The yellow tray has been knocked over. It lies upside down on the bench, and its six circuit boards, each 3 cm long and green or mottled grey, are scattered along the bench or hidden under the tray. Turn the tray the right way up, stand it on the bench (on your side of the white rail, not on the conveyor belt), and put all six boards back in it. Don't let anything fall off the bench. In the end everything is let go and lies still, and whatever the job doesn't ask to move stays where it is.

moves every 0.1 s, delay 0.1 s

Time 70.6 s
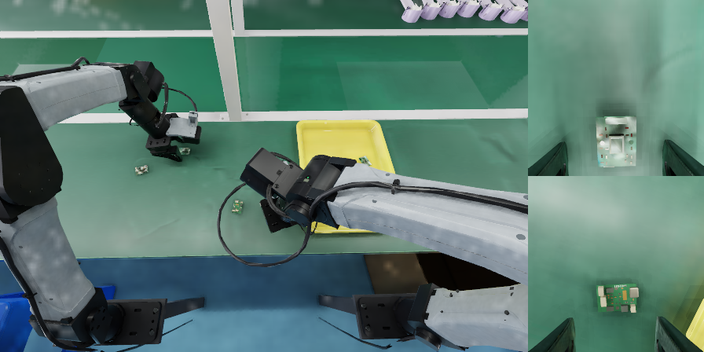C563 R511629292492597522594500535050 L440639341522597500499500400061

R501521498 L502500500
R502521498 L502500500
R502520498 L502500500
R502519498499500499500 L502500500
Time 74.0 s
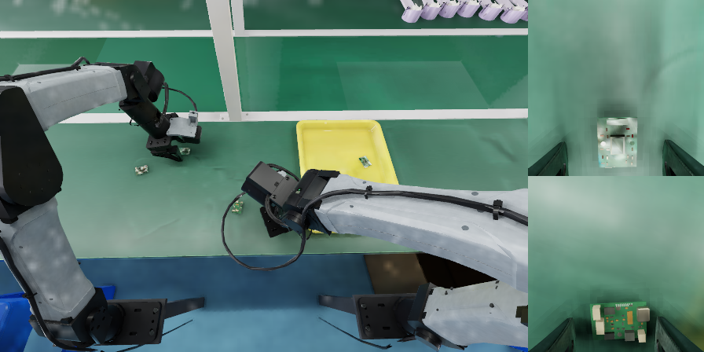C563 R512639291493597521594499535050 L440639342522597500500500400061

R500501502
R500501502
R500501502
R500501502
R500501502
R500501502
R500501502
R500501502
R500501502
R500501502
R500501502
R500501502
R500501503500499501460 L503500500500500501460
R500501503500500500460 L505501501500500501460
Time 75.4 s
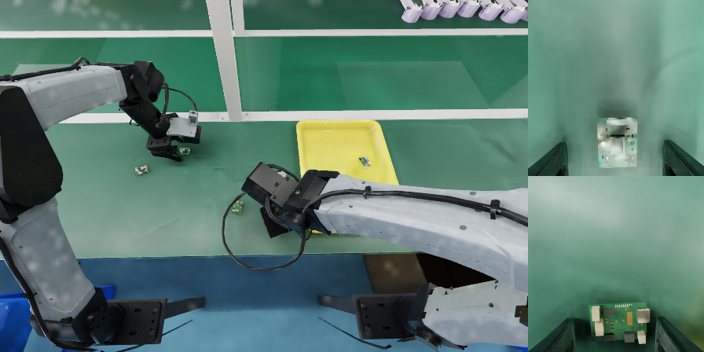C563 R511639292492597522593500536032 L441639342523597500500500400043

R500500500500500500468 L500500500500500500460
R500500500500500500470 L500500500500500500477
R500500500500500500470 L499500500500500500479
R500500500500500500470 L499500500500500500479
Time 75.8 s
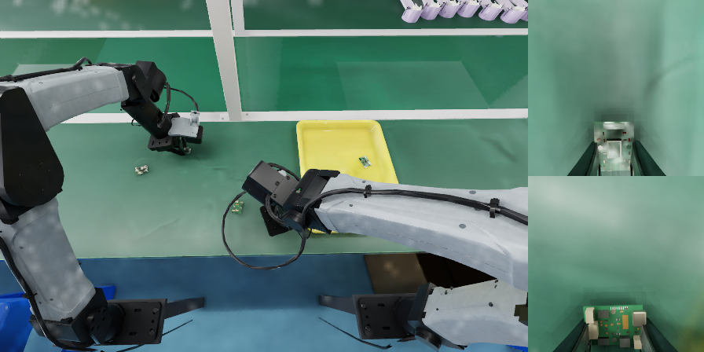C563 R512639292492597522593500536031 L441639342523597500499500400022

R500486500 L499479500500499499479
R500472500 L499457500501497498490
R502458501500501500490 L507439501501495496490
R502446503 L515424503503493494490
R509449504502502502490 L529434501504491492490
R519459504501503501490 L539450497504490492490
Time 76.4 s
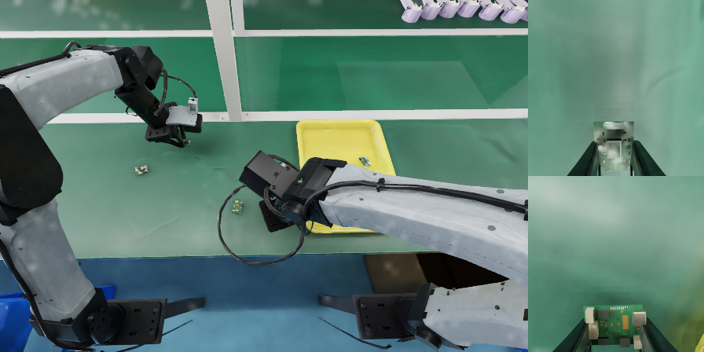C563 R511628294491597523594501535031 L446627344526596503504502400022

R525470502500503499490 L542468495502490492490
R528478503499503499490 L543478499502489492490
R528482505 L541481504503487491490
R528485505500501501490 L539481507505487491490
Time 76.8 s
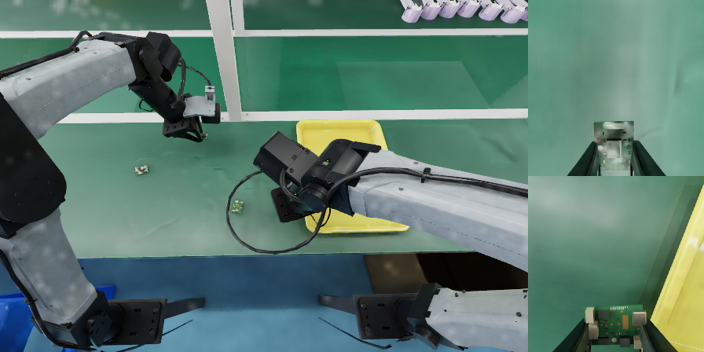C563 R519623296494597522595499530031 L461624342532595505511501401022

R529490503500501500490 L541479509506487491490
R529492502500501500490 L542478510507487490490
R527492502 L543477511507487490490
R528492503500501501490 L543477511507487490490
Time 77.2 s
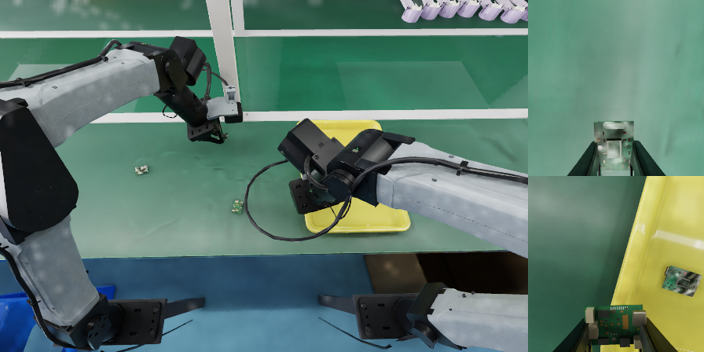C563 R529623299496597522596498526031 L475625342537593509521501402022

R527491503 L543476513507487490490
R526492503500500502490 L542478513507487490490
R526492503500500502490 L542480514507487490490
R525492503 L543482515507487491490
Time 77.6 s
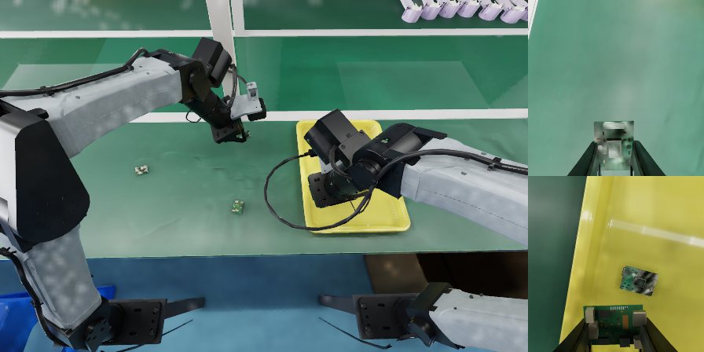C563 R538622302497597522597498523031 L490622342543589516530502405022

R524492504500500502490 L541485516506486491490
R524492504 L541488518506486492490
R525493503501500502490 L542488520507486492490
R524493503 L542484523508486492490
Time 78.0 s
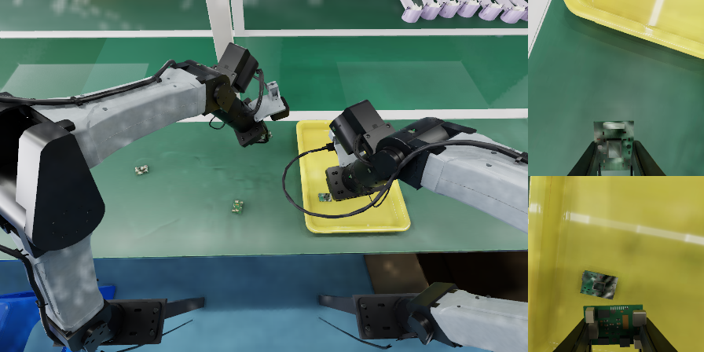C563 R547622305498598522598498519031 L504624342547586520538501408022

R524493503501500502490 L543481523509486491490
R523492505 L544480524509485491490
R523492505501500502490 L543481523509485491490
R522495505 L543481523508485491490
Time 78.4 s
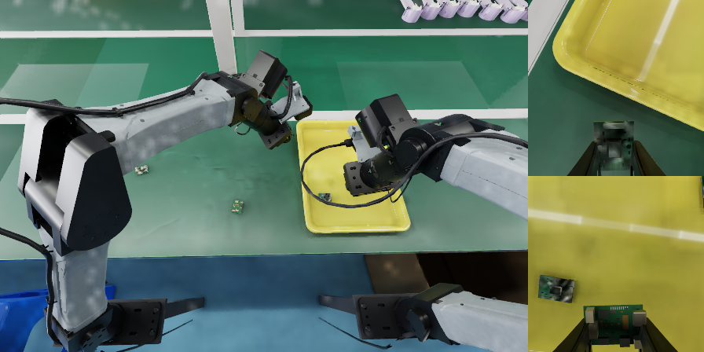C563 R557622307499598522599498515031 L518624343550582527547501411022

R521497505502499502490 L543482523508485490490
R520499505502499502490 L542480523508485490490
R515507505502499502490 L540489523509485490490
R511513505502499502490 L537496522509485490490
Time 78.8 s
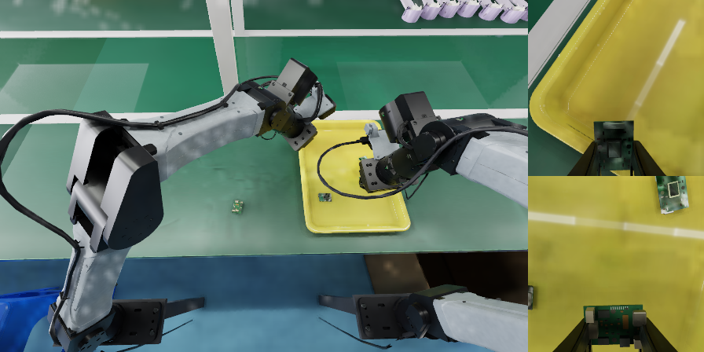C563 R565624309500598522599497513031 L533625344553578535555500416022

R507518504502499502490 L532501521508485490490
R502512504502499503490 L520495522508488492490
R499509505503499503490 L511492523508489492490
R496507506503499503490 L506489524509491493490
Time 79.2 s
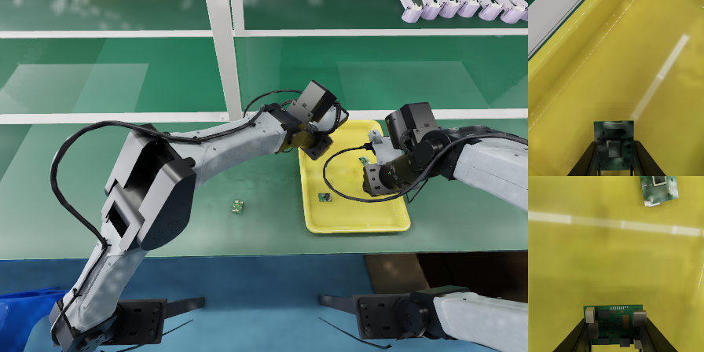C563 R568629309500598521599498512031 L541633343553576538561498421022

R496509504502499502490 L505491522509492493490
R497508503 L501499519507493495490
R497506502 L499504517506493496490
R497504503502499502490 L499502517506494497490
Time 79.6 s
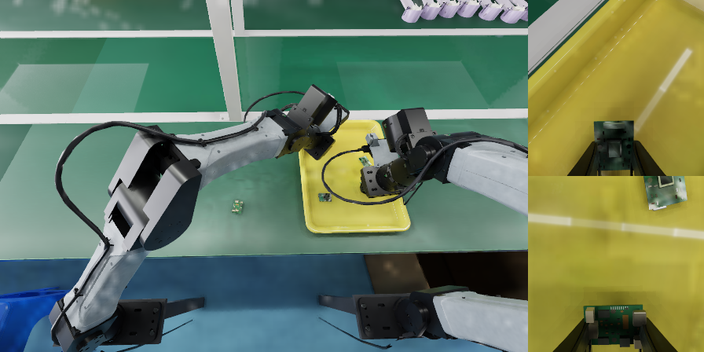C563 R568633309500598522599498512031 L542634346554572543564498423022

R497503502 L500499516506494497490
R497503502 L501496516506495497490
R498503502 L501496515506495497490
R498503501 L500497514506495497490
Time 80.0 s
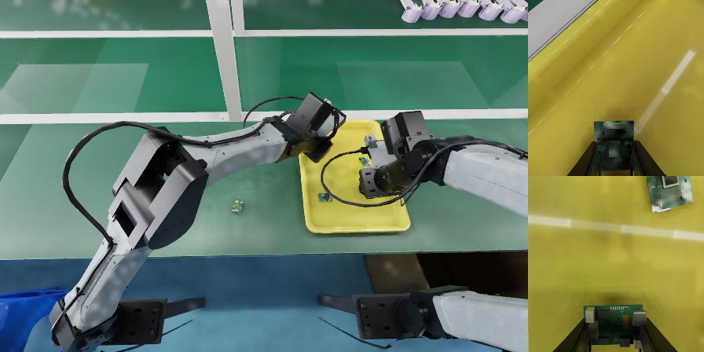C563 R568635310499597523599498513031 L542637347554571545565498424022

R498502500 L500496513505496498490
R497500500 L500494513505496498490
R497498501 L499494513505496499490
R497498501 L499493513505496499490
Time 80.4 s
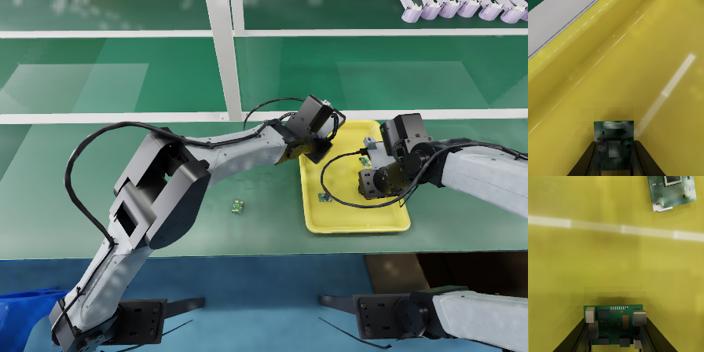C563 R568636310499597523599498513031 L542637347555570545566498425022

R497498500 L498494512504496499490
R497498500 L498494512504496499490
R497497500 L498494512504497499490
R497497500 L498494512504497499490
R497498500 L498494512504497499490
R497498500 L498494512504497499490
R497498500 L498494512504497499490
R497498500 L498493512504497499490
R497498500 L498494511504497499490
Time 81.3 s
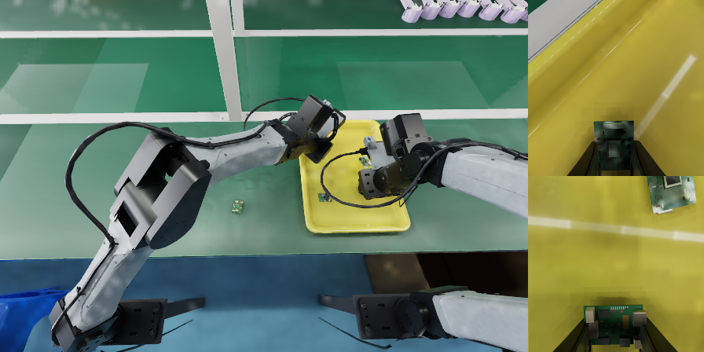C563 R568636310499597523599498513031 L542637347555570546566498425022

R497498500 L499494509504498499490
R498498500 L499494508503498499490
R499498500 L499495507503498500490
R499498500 L499495506502498500490
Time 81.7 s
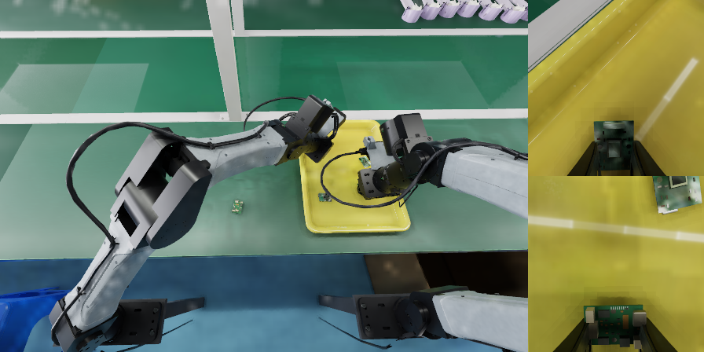C563 R567636310498597523599499513031 L542637348555569548567499425022

R500498500 L499495506
R500498500 L498495507
R500498500 L498494507
R500498500 L499494507
R500498500 L499494506
R500498500 L499494506
R500498500 L499494506
R500498500 L499494506
R500498500500501500532 L499494506502498500540
R500498500500501500532 L499494506502499500540
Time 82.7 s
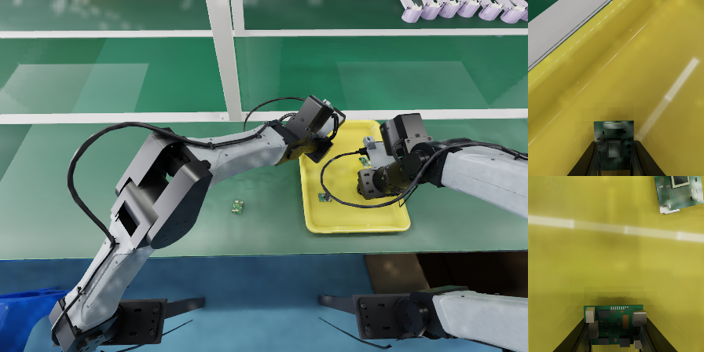C563 R567636310498597523599499513034 L543637348555569548567499425029

R500498500500501500528 L499495505502499500532
R500498500 L494498508
R500498501 L494498508
R500498501 L494498508
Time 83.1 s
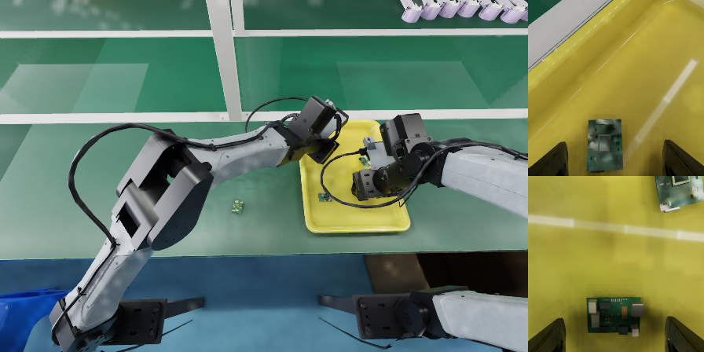C563 R567636309498597522599499513062 L544636347555568548566499425061

R500498501 L494498508
R500482501 L493476507500499502500
R500467501 L492453507500500503500
R494458502502502500500 L482447503499502504500
R489459502502503500500 L474450494498505505500
R487469496499504500500 L467458485497507506500
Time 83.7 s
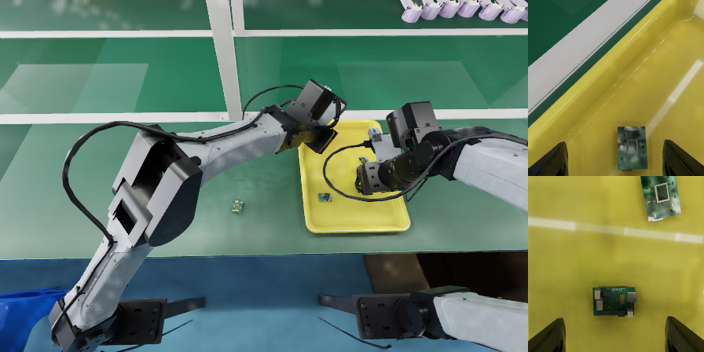C563 R566626311497597525599500512062 L538629352551571548568501427061

R481482492497504500500 L463465481497508505500
R477488492498505499500 L461473480498509504500
R474491493499506499500 L460480479498510503500
R482492497500506498500 L475482483499509501500
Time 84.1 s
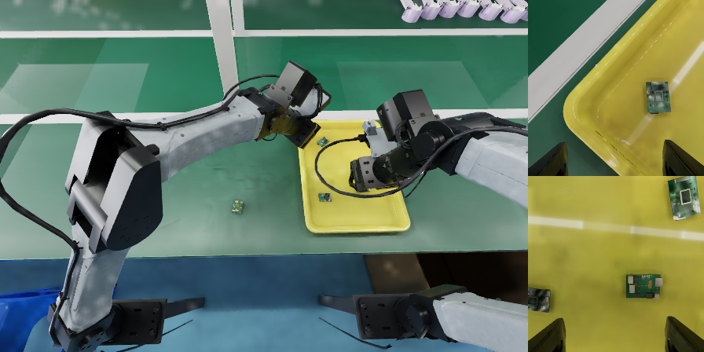C563 R559622308496597522599501512062 L526624349547576544566502425061

R483494500501507498500 L476480484499509500500
R481496501501508498500 L475478483500509500500
R475497500501507498500 L467478480499510501500
R482498501501506498500 L477476485500508500500
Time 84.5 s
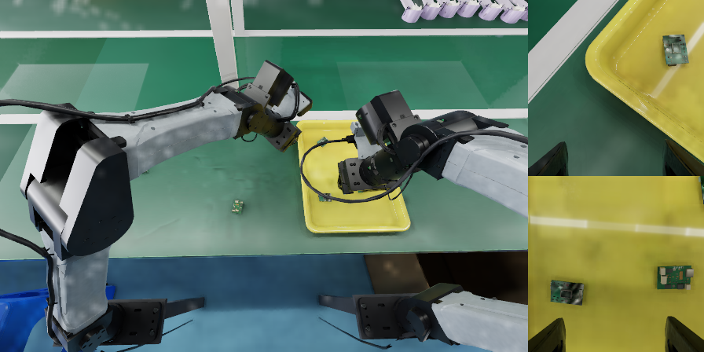C563 R551621307497597522600501510062 L514626346545580540563502423061

R483499502501507498500 L476476486500508500500
R481499502501507498500 L474480483500509500500
R474499501501507497500 L465484478498510502500
R481498502502506498500 L475483482499509500500
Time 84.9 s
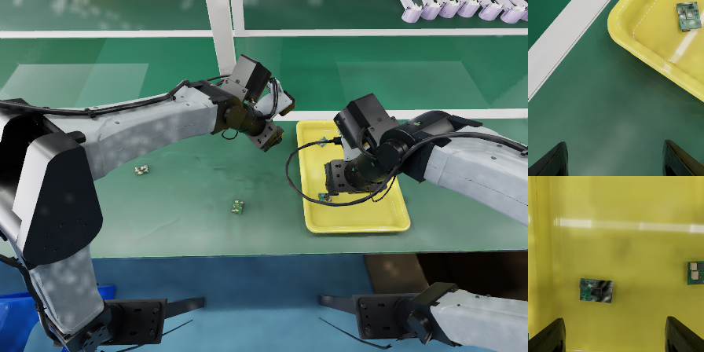C563 R543621305497598522600501507062 L502624344543582536561503420061

R482498502502507498500 L474481484499509500500
R481498502502507497500 L473482482499510500500
R475499502502507497500 L467485478498510502500
R480499502502505497500 L476484481498509500500
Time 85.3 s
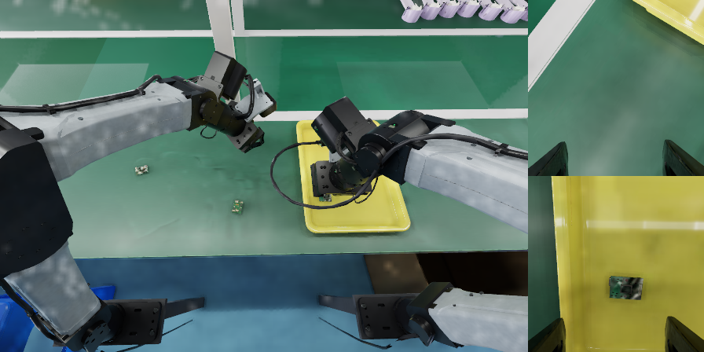C563 R535621304498597522600501504062 L490623343542585533558503418061

R482499502502506498500 L475484482498509500500
R481499502502507497500 L474485480498510500500
R474499502502507497500 L466487476497510502500
R480500502502505497500 L475486480498509501500
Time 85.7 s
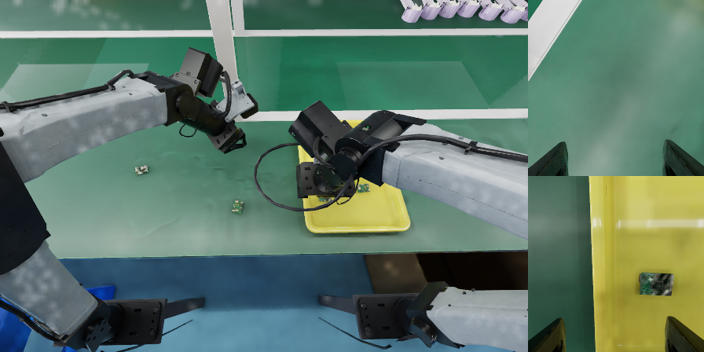C563 R527620303499597522600501502062 L479623341540587530555503417061

R482500502502506498500 L475485480498509500500
R481499501502507497500 L474487478498510500500
R474499501502506497500 L467489475497510501500
R480500501502505497500 L476488479498509500500
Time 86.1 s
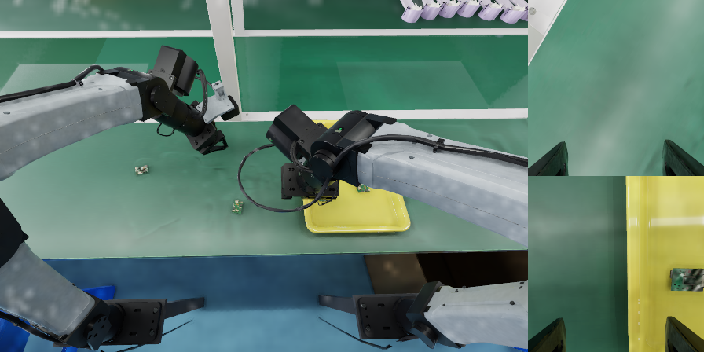C563 R520620302499597522600501499062 L467622339537589527552504415061

R482500501502506497500 L477487480498509500500
R482500500502506497500 L476488478497510501500
R474500500502506497500 L469489476496511501500
R481501500502505497500 L477489478497509500500
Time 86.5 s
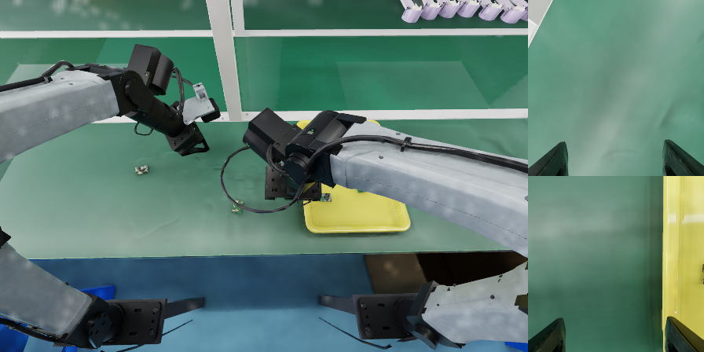C563 R513620302499597522600502496062 L458621338535591524549504413061

R482502500502505496500 L476489478497509500500
R482502500502506496500 L476489476497510500500
R475501500503506496500 L470489475496510500500
R482502500503504496500 L478488478497509499500
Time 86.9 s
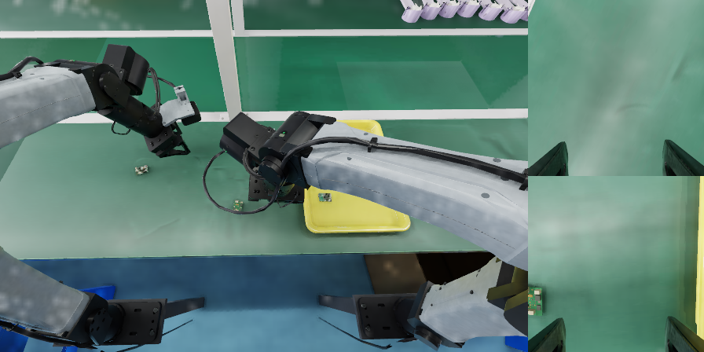C563 R504620300500597522600502493062 L444621335532593520546503411061

R483502500502505496500 L478488478497509500500
R483502500502506496500 L478488478497510500500
R475501500502506496500 L472487479497510500500
R482503499502504496500 L479486482498508499500
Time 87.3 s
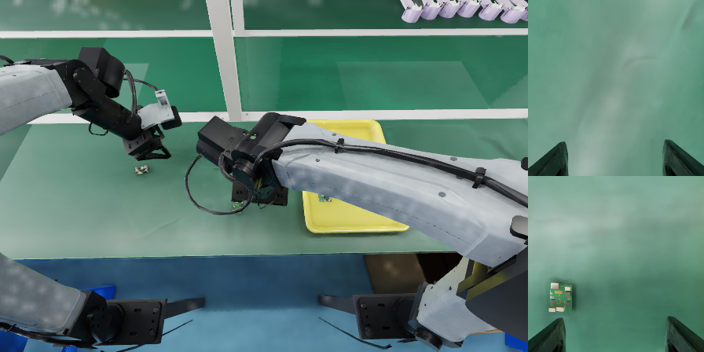C563 R496620300500597522599502490062 L433622332529594515542502409061

R484506498502504496500 L478486484499509500500
R485509498502505495500 L478487484499510501500
R478510499502506495500 L471488483498510502500
R483509499503504496500 L478489485498508501500
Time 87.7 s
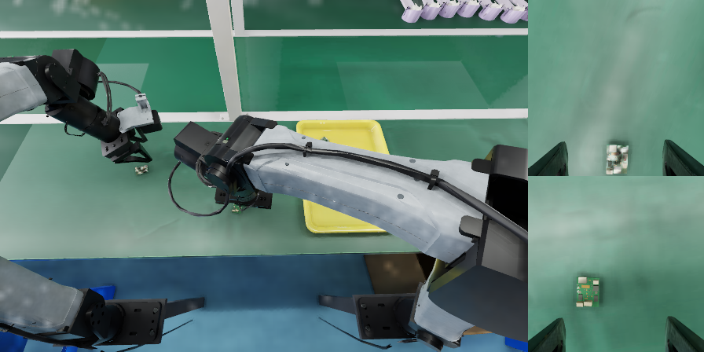C563 R489621299501598522599502488062 L422621330527595514539502408061

R490517499503504496500 L484504485497508501500
R496523500503505495500 L492519486496509501500
R495529502503505496500 L493529486495508501500
R496527502502503496500 L496526486495506500500
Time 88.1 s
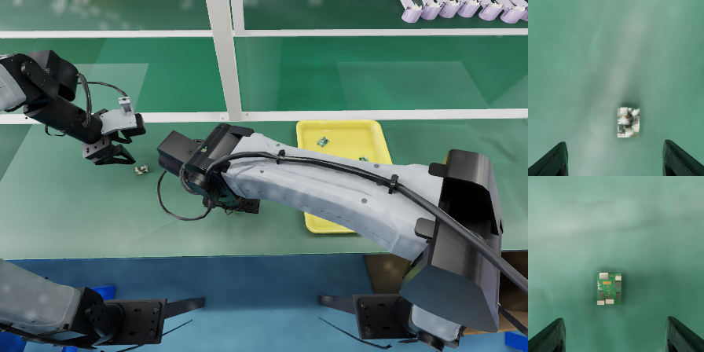C563 R485625297502598522599501485062 L415625328524596511534502406061

R497525502503502496500 L499523489496505500500
R499522503503502497500 L504518493498505499500
R501523502503502496500 L507519493498505499500
R502524501503502496500 L508519492498504498500
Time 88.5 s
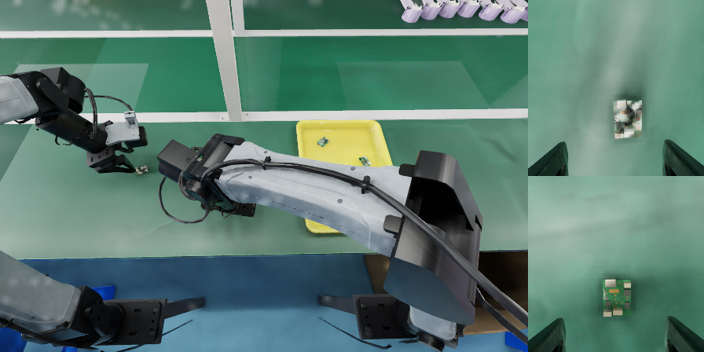C563 R484630298502598522599502484062 L413632327522597509532501405061

R502521501503502496500 L508516492498504498500
R502519501503501496500 L508511493498503498500
R502517502503501496500 L509509493498503498500
R503517502503501496500 L509509492497503498500
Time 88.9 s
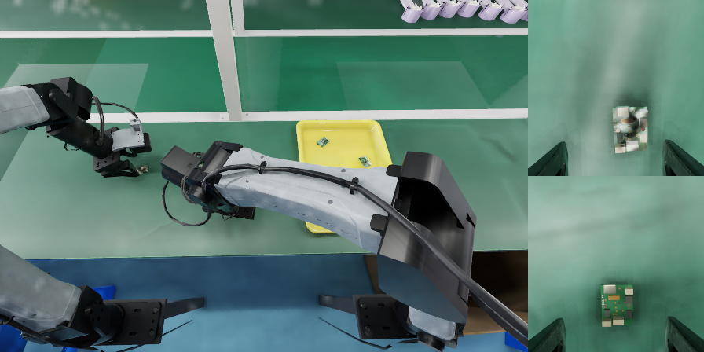C563 R483633298502598522599502483062 L412636328521597509532502405061

R503518501503501496500 L509510491497503498500
R504518501502501496500 L509510490497503498500
R503516501502501495500 L510507490497503497500
R503513501502501495500 L510504490497503497500
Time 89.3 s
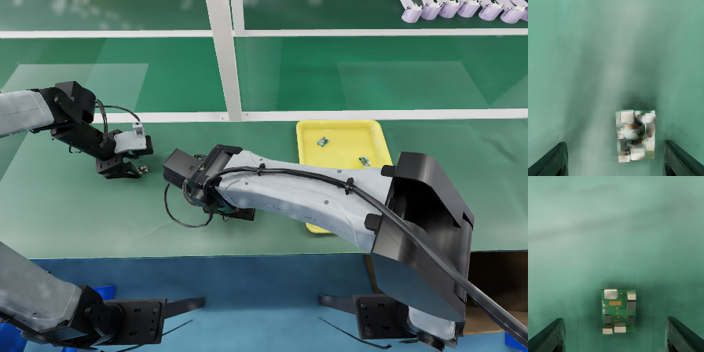C563 R483635298502598522599502483062 L412639328521597509532502405061

R503511501503501496500 L510502491497503497500
R503509502503501496500 L511501490497503497500
R503508502503501496500 L511501490497503497500
R504508501503501496500 L511501490497503497500
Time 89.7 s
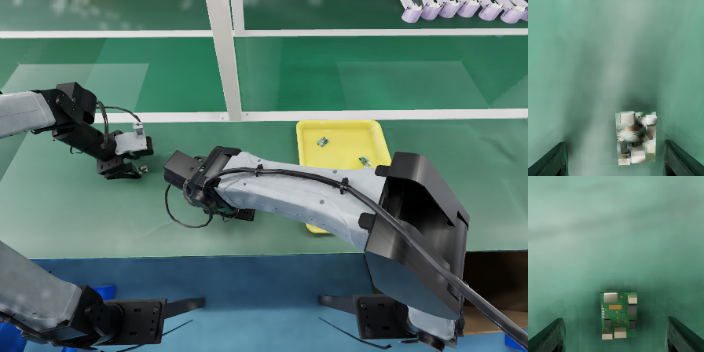C563 R483636298502598522599502483062 L412639328521597509532502405061

R504508501503501496500 L510501490497503497500
R504508501503501496500 L510501490497503497500
R504508501503501496500 L509501490497503497500
R504508501503501496500 L509501490497503497500
R504508501502501496500 L509501490497502497500
R503507501501501497500 L509501490497502497500
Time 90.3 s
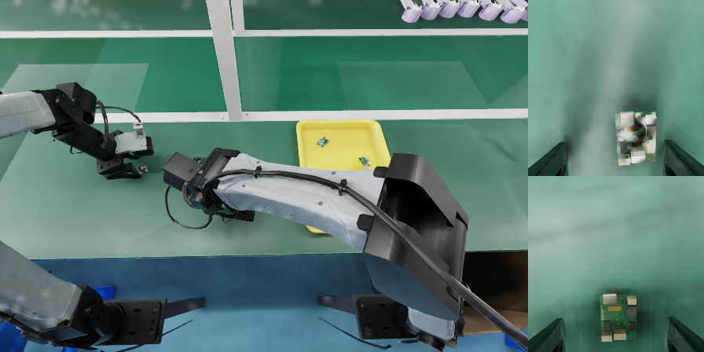C563 R483636298504597524598500482062 L412639328521597509531502405061

R503505501 L509501490497502497500
R502502501 L509501490497502497500
L509501490497502497500
L509501490497502497500
L509501490497502497500
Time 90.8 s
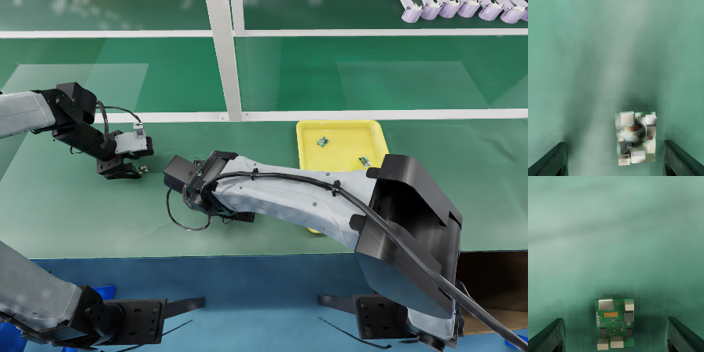C563 R484637298505597524598499482062 L412639328521597509531502405061

L508501490496502497500
L507501491496501498500
L507501492496501498500
L507501492496501498500
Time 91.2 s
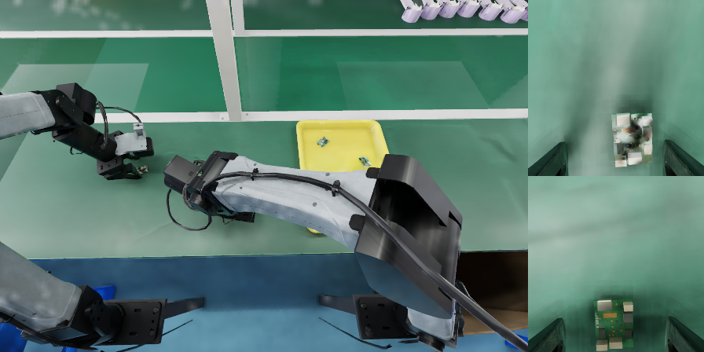C563 R484638298506597524598499482062 L412639327521597509530502405061

L507501492496501498500
L507501492496501498500
L507501492496501498500
L507501492496501498500
L505501494497500498500
L501500498
hold
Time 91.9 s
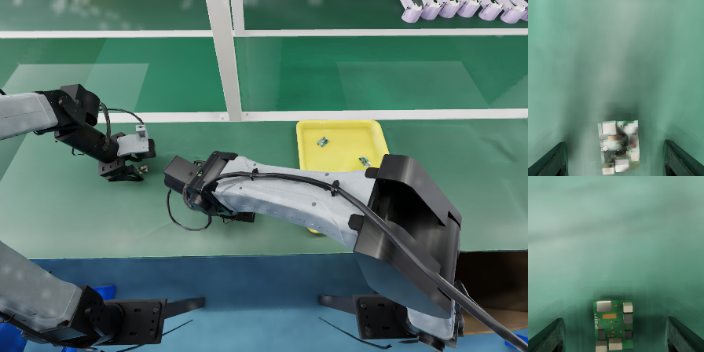C563 R484638298506597524598499482062 L414639326522597506529500404061

hold
hold
hold
hold
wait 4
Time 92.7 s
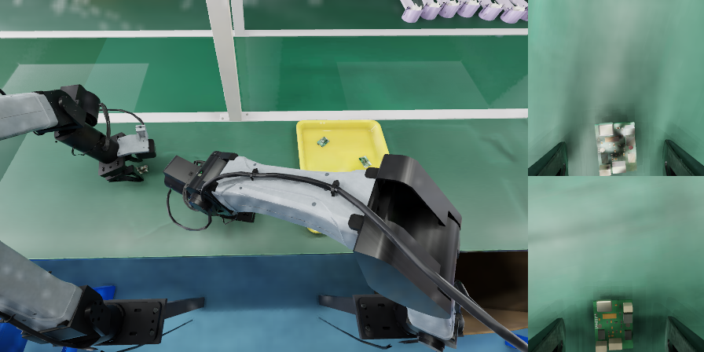C563 R484638298506597524598499482062 L414639326523597506529499404061

R499502500500500500460 L501501500500500500460
R498504500500500500460 L503501500500500500460
R498504501500500500460 L502501500500500501460
R498502501500500500477 L500501501501500501477
